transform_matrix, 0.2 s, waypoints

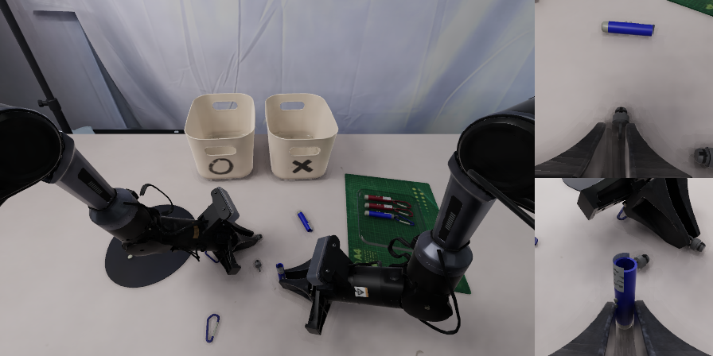R 221 -41 23, 31 81 -49, 93 -36 0, 12. L 320 40 11, 33 -75 -58, -91 -41 1, 14. Camera -9 1 493, 74 -1 -68, -1 -100 0
right matrix: 0.177 0.934 0.311 0.221 0.456 -0.358 0.815 -0.041 0.872 -0.002 -0.489 0.023; gripper: 0.012
left matrix: 0.247 -0.912 0.327 0.320 -0.525 -0.409 -0.746 0.040 0.814 0.012 -0.580 0.011; gripper: 0.014

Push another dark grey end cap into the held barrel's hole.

right matrix: 0.192 0.934 0.303 0.219 0.472 -0.358 0.805 -0.043 0.860 -0.012 -0.510 0.019; gripper: 0.000
left matrix: 0.245 -0.915 0.319 0.319 -0.538 -0.402 -0.741 0.039 0.807 0.010 -0.591 0.008; gripper: 0.013
